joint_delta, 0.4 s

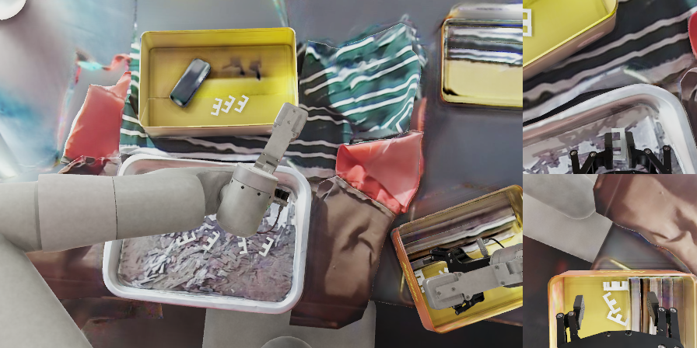R joints 87 86 -111 -126 15 8 65, 214 -215 101, -17 37 -91, 91 41 0, 69. L joints -84 41 109 -117 -138 23 62, 359 93 73, 26 -8 -96, -33 -94 -1, 14. Camera 186 86 1000, 21 2 -98, 8 -100 0

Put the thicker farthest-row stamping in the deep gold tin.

R500500500500500500500501 L482500488537485539484499
